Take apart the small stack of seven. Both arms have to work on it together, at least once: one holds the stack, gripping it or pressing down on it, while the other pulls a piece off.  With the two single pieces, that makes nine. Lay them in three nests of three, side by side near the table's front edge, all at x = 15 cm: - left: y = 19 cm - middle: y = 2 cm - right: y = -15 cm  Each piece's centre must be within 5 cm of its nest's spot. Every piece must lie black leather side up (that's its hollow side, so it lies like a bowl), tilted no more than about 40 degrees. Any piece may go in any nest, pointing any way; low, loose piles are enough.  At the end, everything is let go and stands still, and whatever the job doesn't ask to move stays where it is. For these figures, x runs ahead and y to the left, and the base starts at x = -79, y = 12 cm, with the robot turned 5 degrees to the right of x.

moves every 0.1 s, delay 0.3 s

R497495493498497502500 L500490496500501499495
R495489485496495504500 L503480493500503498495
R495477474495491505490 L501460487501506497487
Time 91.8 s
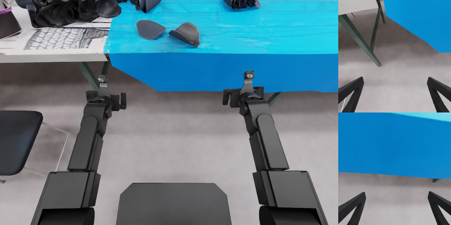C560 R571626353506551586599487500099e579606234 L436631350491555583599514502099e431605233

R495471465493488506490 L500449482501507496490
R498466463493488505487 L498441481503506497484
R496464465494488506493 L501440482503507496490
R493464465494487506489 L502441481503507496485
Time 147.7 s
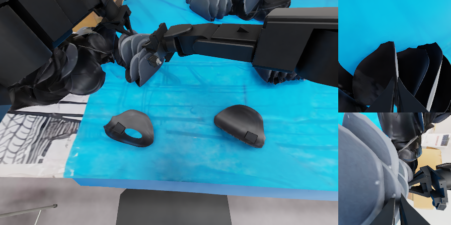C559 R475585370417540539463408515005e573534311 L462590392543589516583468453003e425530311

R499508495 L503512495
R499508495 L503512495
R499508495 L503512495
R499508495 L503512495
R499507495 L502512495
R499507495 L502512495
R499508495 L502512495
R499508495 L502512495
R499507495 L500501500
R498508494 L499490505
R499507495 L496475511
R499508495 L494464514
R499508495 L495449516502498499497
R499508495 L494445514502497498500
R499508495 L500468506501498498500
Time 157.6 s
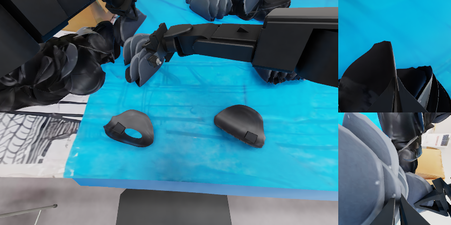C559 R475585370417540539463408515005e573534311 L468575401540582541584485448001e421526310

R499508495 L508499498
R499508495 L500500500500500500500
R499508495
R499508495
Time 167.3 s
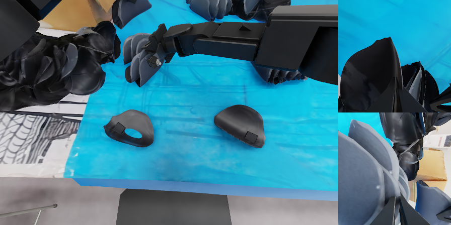C559 R476585366417543536461410518005e575532311 L469564401542584534576489436001e424520311

R535464501503501502500 L509494490502505500498
R536467501504501503500 L513496483502508500498
R535469496504500503500 L517497476502510500498
R540473494503500502500 L520495471503511501498
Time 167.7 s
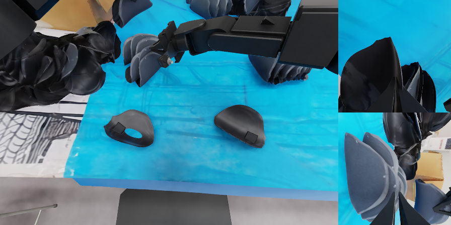C559 R484581361417545534459411519006e585529309 L470562400542584535575489435001e422520311

R531474500504501502500 L516495479502508501498
R529474501505500502500 L519496477502510501498
R531474496504499502500 L522497473503512501498
R541474496504500502500 L524497466503513501498
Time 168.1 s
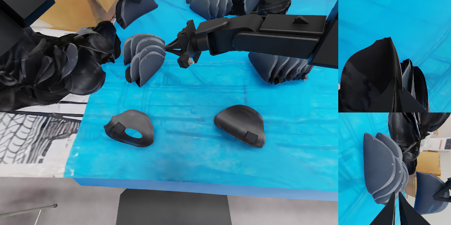C559 R497578357417545533460411520006e597526303 L475560393545583533569492428001e417521309

R534475503505502502500 L516498475502509501498
R530476501505501501500 L517499475502510501498
R530475495504499502500 L520500471503512501498
R541474495504500502500 L523501465503513501498e493511495
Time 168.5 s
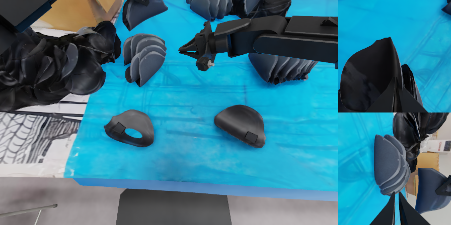C559 R510577353416544532460410519006e607524297 L483558383548583529558495418001e413523307

R534476502505502501500 L516503474502510501498e495510497
R530476500505501501500 L517502475502510500498
R530474495505499502500 L518501472503510501498
R541474495505500502500 L523502466504513502498
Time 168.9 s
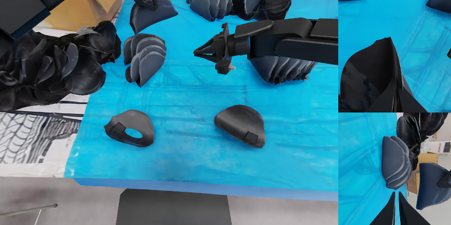C559 R519576349415545529459411519006e615522291 L489558375551583525548498412001e412524306

R534477502505502501500 L516504474502510502498
R530477501505502501500 L515506475502509501498
R530475496505499501500 L519508471503511501498
R541475495505500501500 L524511464503514502498
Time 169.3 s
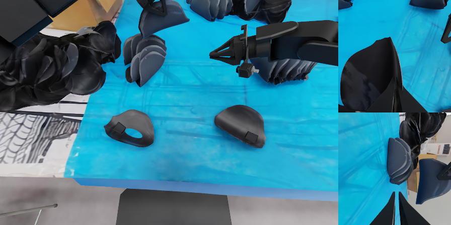C560 R536575342415545528459411518006e627520280 L502557363553582521536501407001e416526303

R533477501505502501500 L517509473502510502498
R530478500505502501500 L517509473502510502498
R531476495505499501500 L521511469502512502498
R541476495506501501500 L527514463502514502498
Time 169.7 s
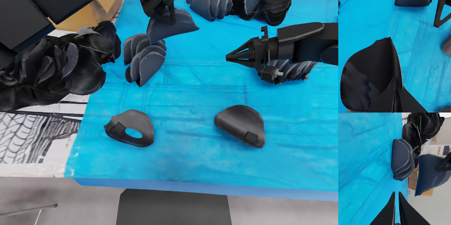C559 R542574341414545526459411518006e628518276 L502559357555582518525505403001e412528306

R533478501506503501500 L520511472502510501498
R530479500505502501500 L519510472502510501498
R533478496505500501500 L519511470503511501498
R544479496505502500500 L525514463502514501498
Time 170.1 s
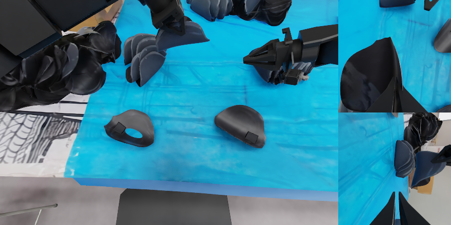C560 R559573333414545526458411517006e639516263 L515562344556582513511508401001e419530304

R534480501505502500500 L519511470501511502498
R532479503506502500500 L518510472502510502498
R536478500506501501500 L519510470503511501498e512513503
R546479498505503500500 L524513462502514501498e516516503
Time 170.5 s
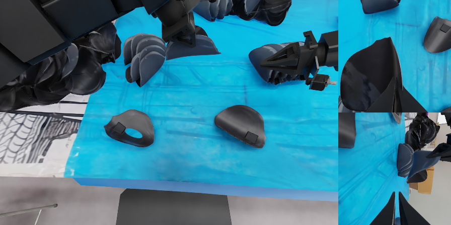C560 R568572328413545522458411517006e642514256 L521564336556582509500511401001e422532305

R538482503505504499500 L519510470501511500498
R534481502506503500500 L518506473503510501498
R536479499506501501500 L518509471503511501498
R547481498505503500500 L524511463502514501498
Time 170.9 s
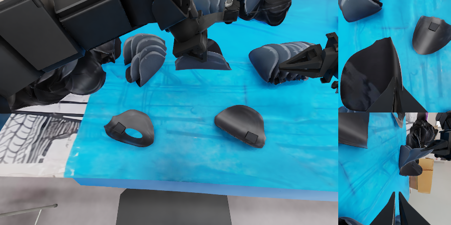C560 R578571324413545520458411516006e645513250 L528568327555583504486513402001e426535306

R538483502505504499500 L517510470502510501498
R533484501505504499500 L516510471502510501498
R531483498505501500500 L518511468503512501498
R538483497505502500500 L524513462502514501498
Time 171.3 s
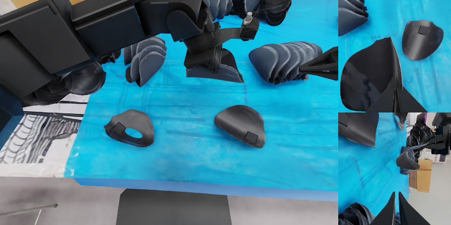C560 R589569320412544518458410515006e646512244 L535570318555584500474517405001e432537308

R530485502505504499500 L517509470501510501498
R524485503505504499500 L515509473502509501498
R520484501505502500500 L516511470503511501498
R524485500505502500500 L522513461502514501498
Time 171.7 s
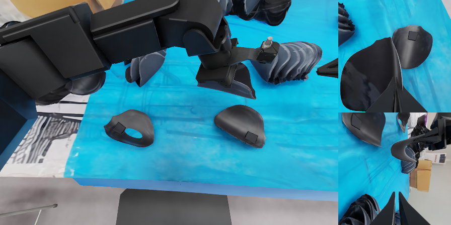C559 R594568320412544518458410514006e642511243 L538574310554584495461520410001e435540312

R520485502505503500500 L516509469501511501498
R516486504505504500500 L513513475501509501498e517514498
R513485503505503500500 L513519475502509501498e518517497
R514486502505502500500 L515519473500509500498
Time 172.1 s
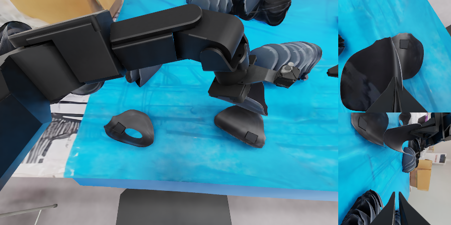C559 R598568319412544517457411513006e642511241 L544577302552585492451522416001e442542312

R512485503505502500500 L510520481501507501498
R510486504504503500500 L504522493
R509486504504503501500 L502524494499501502498
R509486504505503501500 L502518493
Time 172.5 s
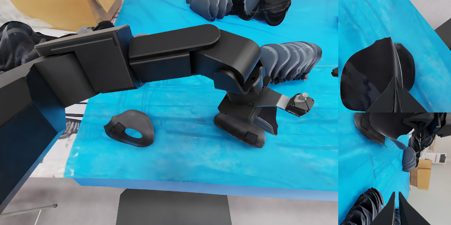C559 R600567318412544517457411512006e643511240 L549582294551585489442524423001e448546312

R509486504504503500500 L502514496
R508487504504503500500 L500514497
R508486504505502500500 L499514497
R508486503505502500500 L499513497
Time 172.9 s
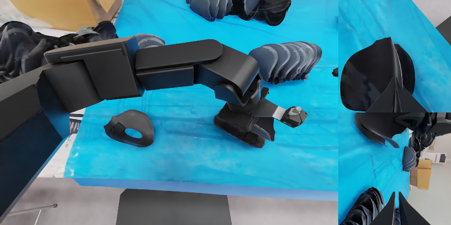C559 R600568318412545517457411513006e643511240 L550589293550586488440524424001e450550311

R508486504505503501500 L499512498
R508486504504503501500 L499510498
R508487503504502500500 L499510498
R508486504504502500500 L499510498
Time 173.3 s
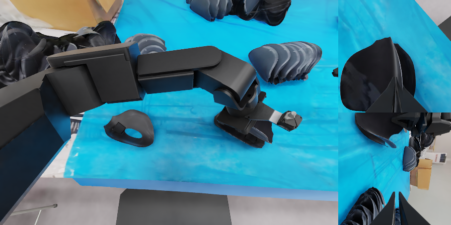C559 R600568318412545517457411513006e643511240 L550592292550586488440524424001e450551310

R508486504504503500500 L499509497
R508486504505503500500 L498507497
R508485504505502501500 L499505498
R508486503505502501500 L499505499
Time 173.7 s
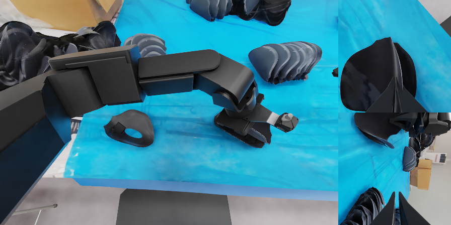C559 R600568318412545517457411513006e643511240 L550594292550586488440524423001e450552309

R508486504505503500500 L499505499
R508487504504503500500 L498504498
R508486503504502500500 L499504498
R507486503504502500500 L499504498
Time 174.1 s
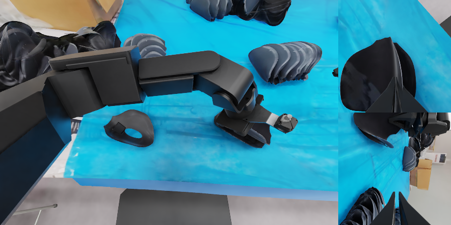C559 R600567318412545517457411512006e643511240 L550594292550586488440524423001e450553309

R507486504504503501500 L499504498
R507486504505502501500 L499504498
R507486504505502500500 L499504498
R508487504504503500500 L499504498
R507486504504502501500 L499502498
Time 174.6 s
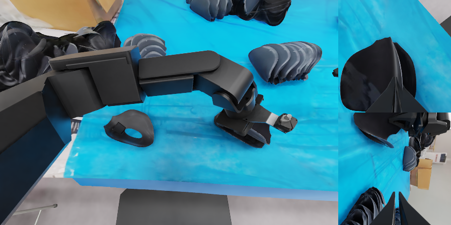C559 R601568318412545517457411513006e643511240 L550594292550586488440524423001e450553309

R507486504504502501500
R508486504504503500500
R507486504505503500500
R507486504505502500500
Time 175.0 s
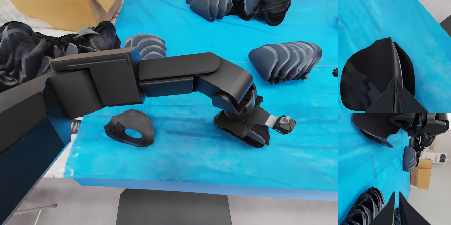C559 R601568318412545517457411513006e643511240 L550595292549586488440524424001e450553309

R507485503505502501500
R507485504505502501500
R507486504504502500500
R507486504504502500500
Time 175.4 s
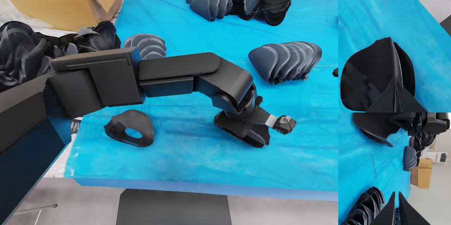C559 R601568318412545517457411513006e643511240 L550595292549586488440524424001e450553309

R507486504505502501500 L500500500500501500514
R507485504505502501500 L500500500500501500514
R507487504504502500500 L500500501500500500512
R507487504504503500500
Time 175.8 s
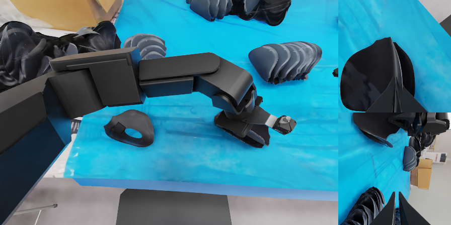C559 R601568318412545517457411513006e643511240 L550595292549586488440523424002e450553309

R507486504504503500500
R507486504504502501500
R507485504505502501500
R507486504505502500500
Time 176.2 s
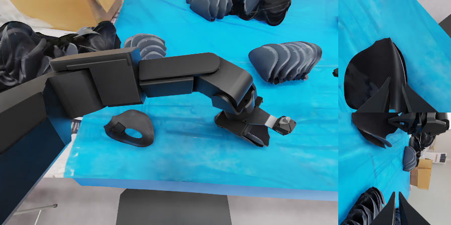C559 R601568318412545517457411513006e643511240 L550595292549586487439523424014e450553309

R507486504505502500500
R507485504505502501500 L496494502
R507486504504502501500 L493488502
R507486504504503500500 L486475504
R507486505505503500500 L481463505
R506486504505502501500 L482457510503499497517
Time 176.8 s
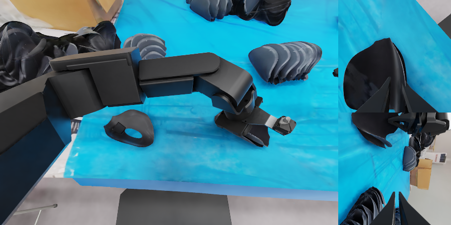C559 R601568318412545517457411513006e643511240 L549595291548586486439521424014e449552310

R506486503504502501500 L483461510502497497517
R507486503504502500500 L480474512498494497510
R507486504504502500500 L477480518496490496500
R507486504505502501500 L472487524494486496500
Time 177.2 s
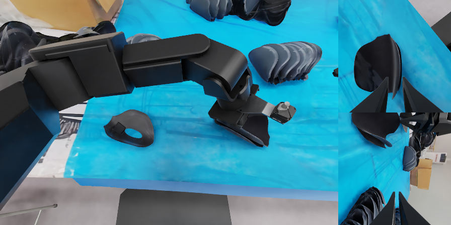C559 R601568318412545517457411513006e643511240 L543585293548586486441520422025e443547311

R506485504505502501500 L471491523493486496500
R507486504504502500500 L481494514495491497500
R507486504504502500500 L481497512495491497500
R507486504505502501500 L478495514492488496500
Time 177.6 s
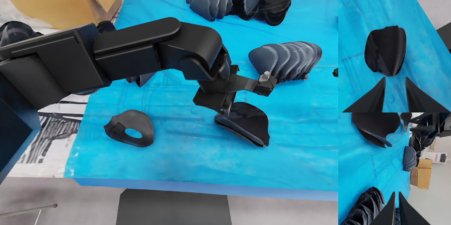C559 R601567318412545517457411512006e643511240 L532579302554583488457515411030e430545309

R507485505505502501500 L479496513495490498500
R507486504504503500500 L478497516495490498500
R507487504504503500500 L479495515492488496500e477508486
R506485504505502501500 L480497515495490497500e480508487
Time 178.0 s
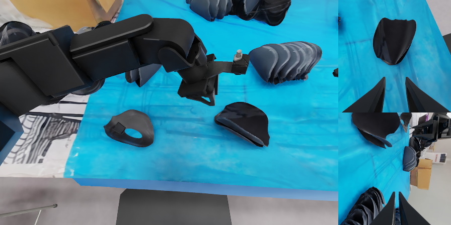C559 R601568318412545517457411513006e643511240 L525579308558581489469509405030e421546305

R506485504505502501500 L478499517494489498500
R506486504505502500500 L477497520492487497500
R506486504504502500500 L480498519495489498500
R506485504504502501500 L475501522494487499500
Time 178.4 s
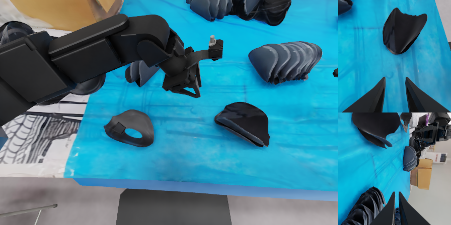C559 R601568318412545517457411513006e643511240 L517578313562578490482501402030e412547301

R506485504505502501500 L476498521492486497500
R506485504505502500500 L479499518494489498500
R506486504505502500500 L476500521494488498500
R506485504505502501500 L476498522492486497500
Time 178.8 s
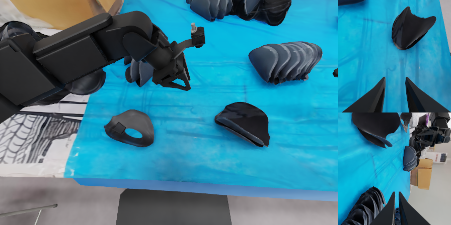C559 R601568318412545517457411513006e643511240 L510578319565575492497492400030e406547297

R506485504505502501500 L479499518495489498500
R506486503505502500500 L475500521494488499500
R506486503504502500500 L475498522492486497500
R506486503504502501500 L479499519495489498500
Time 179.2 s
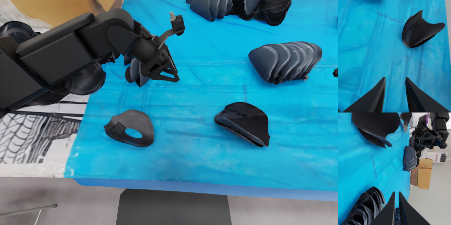C559 R601568318412545517457411513006e643511240 L502577326568573496513482402030e400547293

R507485504505502501500 L474500520494488499500
R506486504505502500500 L474498522491486497500
R506486504504502500500 L478499519495489498500e492505491
R506485503504502501500 L474501521495488499500e491505489
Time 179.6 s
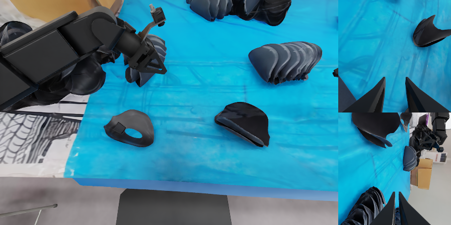C559 R601568318412545517457411513006e643511240 L493577333571571500528472408030e395546289

R506485504505502501500 L474500521492486497500
R506485504505502500500 L479498518494489498500
R506486504505502500500 L474498520494488499500
R506485504505502501500 L474498521492486497500
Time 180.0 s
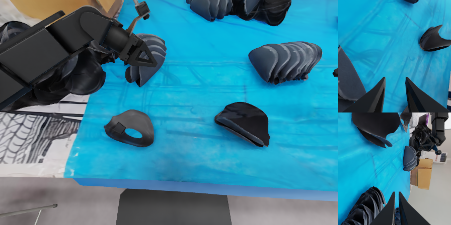C559 R601568318412545517457411513006e643511240 L486577339572569504539463416030e393547287

R506485503504502501500 L477498519495489498500
R506486503505502501500 L475501518495489499500
R506486504505502500500 L478502518493488498500
R506486503504502500500 L479502516495490498500
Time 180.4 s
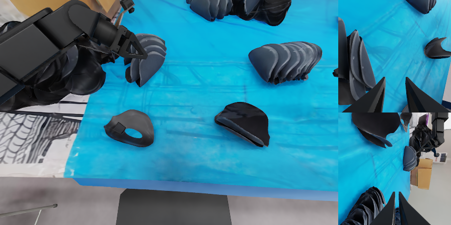C559 R601568318412545517457411513006e643511240 L477577347573568510552454428030e390546284

R506486503504502501500 L484508512497492498500
R506485504505502501500 L490512509497494498500
R506486504505502500500 L493512507497496499500
R506486503504502500500 L496509506498497499500
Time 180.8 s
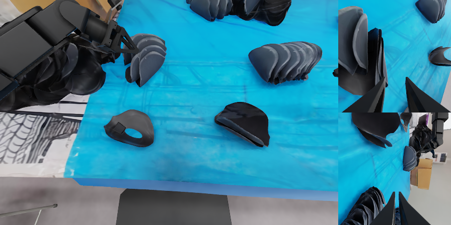C559 R601568318412545517457411513006e643511240 L471578352573567514559449437030e389546283

R506485503504502501500 L501507504
R506485504505502501500 L504509502
R506486504505502500500 L504508501
R506486504505502500500 L502507501
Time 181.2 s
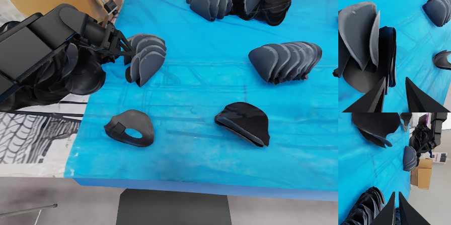C559 R601568318412545517457411513006e643511240 L468582355573567516562447442030e389547283

R506485503505502501500 L502507501
R506485503504502501500 L503508501
R506486503504502501500 L503507500
R506486504505502500500 L502505500
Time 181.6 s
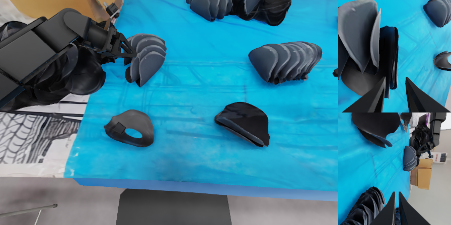C559 R601568318412545517457411513006e643511240 L469584355573566516561446442030e390548283

R506486504505502500500 L502502500
R506486503504502501500 L502502500
R506485503504502501500 L502502500
R506486503505502500500 L502502500
